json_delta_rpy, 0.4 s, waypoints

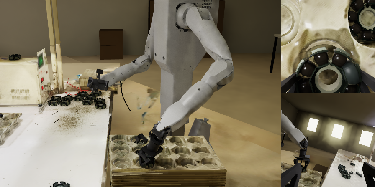R 540 -56 281, 6 91 41, 95 -18 27, 89. L 468 522 24, 18 -35 -92, -89 -46 0, 81. Base. Head 0 63. Camera 1012 1686 858, -38 -86 -34, -92 40 0

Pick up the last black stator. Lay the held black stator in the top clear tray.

{"right": {"rotation": {"roll": 0.0, "pitch": 0.0, "yaw": 0.1}, "grip": 1.00}, "left": {"position": {"x": 0.2, "y": -0.6, "z": -10.0}, "grip": 0.73}}
